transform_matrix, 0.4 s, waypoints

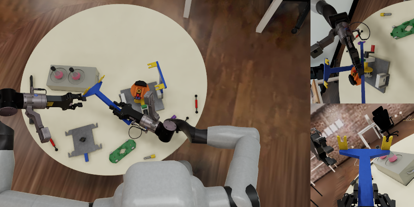R 414 152 203, 55 84 3, 70 -44 -56, 26. L 419 276 281, 11 -77 -63, -24 59 -77, 36. Camera 63 -4 1176, 33 -2 -94, -11 -99 -2
right matrix: 0.457 0.701 0.548 0.414 -0.333 -0.437 0.836 0.152 0.825 -0.564 0.033 0.203; gripper: 0.026
left matrix: -0.964 -0.240 0.114 0.419 -0.238 0.591 -0.771 0.276 0.118 -0.771 -0.626 0.281; gripper: 0.036

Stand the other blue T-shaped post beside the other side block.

right matrix: 0.458 0.703 0.545 0.412 -0.329 -0.436 0.838 0.154 0.826 -0.563 0.031 0.200; gripper: 0.000
left matrix: -0.964 -0.239 0.115 0.419 -0.239 0.592 -0.770 0.276 0.117 -0.770 -0.628 0.280; gripper: 0.037
